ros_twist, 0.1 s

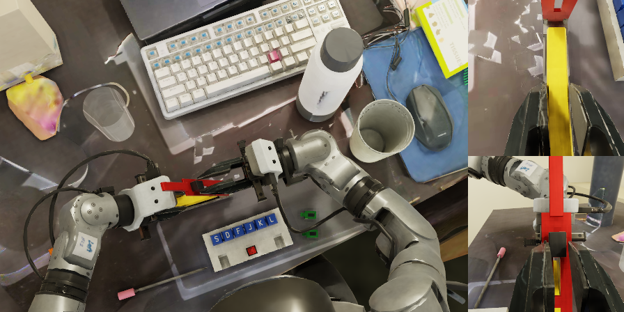R 249 25 125, 1 100 5, 100 -1 -1, 14. L 249 75 31, -2 -75 -66, -100 2 2, 18. Camera 108 26 984, 19 -6 -98, -30 -95 0

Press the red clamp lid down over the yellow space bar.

right_twist: {linear: {x: 0.000, y: 0.000, z: 0.000}, angular: {x: 0.00, y: 0.00, z: 0.00}}
right_gripper: {position: 0.000}
left_twist: {linear: {x: 0.002, y: 0.001, z: -0.007}, angular: {x: 0.00, y: 0.00, z: 0.00}}
left_gripper: {position: 0.003}
